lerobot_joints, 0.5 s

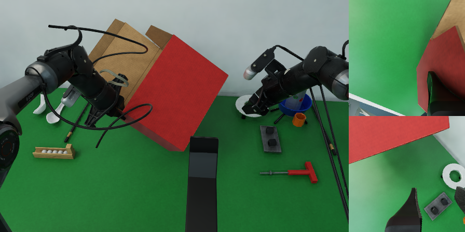R joints 8 100 -82 29 50 -61, 423 -165 202, 41 42 -81, 80 -60 9, 61. L joints -10 95 -77 -19 57 -61, 373 171 188, 28 -33 -90, 78 -47 42, 3. Camera -196 11 752, 71 3 -70, 5 -100 0
{"right_j1.pos": 7.6, "right_j2.pos": 99.9, "right_j3.pos": -81.9, "right_j4.pos": 29.1, "right_j5.pos": 50.4, "right_j6.pos": -60.8, "right_grip.pos": 62, "left_j1.pos": -9.5, "left_j2.pos": 94.8, "left_j3.pos": -77.3, "left_j4.pos": -19.3, "left_j5.pos": 56.9, "left_j6.pos": -61.2, "left_grip.pos": 3}

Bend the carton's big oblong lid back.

{"right_j1.pos": 20.0, "right_j2.pos": 93.7, "right_j3.pos": -74.4, "right_j4.pos": 12.1, "right_j5.pos": 23.4, "right_j6.pos": -29.2, "right_grip.pos": 30, "left_j1.pos": -15.0, "left_j2.pos": 93.2, "left_j3.pos": -81.1, "left_j4.pos": 1.9, "left_j5.pos": 49.7, "left_j6.pos": -62.2, "left_grip.pos": 0}
